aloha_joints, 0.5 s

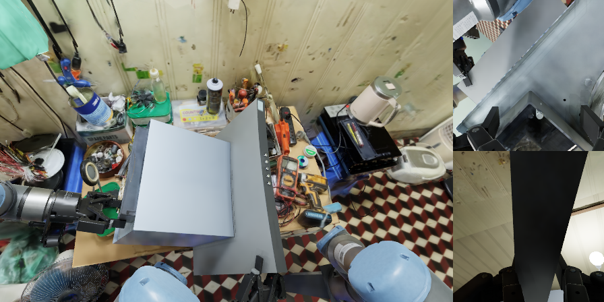R joints 29 -114 -99 -177 51 45, 129 5 363, 88 -28 38, 11 90 41, 39. L joints -40 -82 -106 -143 63 -60, 307 347 327, -16 -89 -43, 75 18 -64, 87. Camera 122 165 979, 46 -16 -87, -17 -98 9
[-0.704, -1.439, -1.852, -2.492, 1.102, -1.046, 1.00, 0.506, -1.982, -1.722, -3.095, 0.889, 0.790, 0.44]

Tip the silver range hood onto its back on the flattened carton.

[-0.706, -1.441, -1.854, -2.485, 1.090, -1.049, 1.00, 0.505, -1.985, -1.708, -3.109, 0.886, 0.791, 0.30]
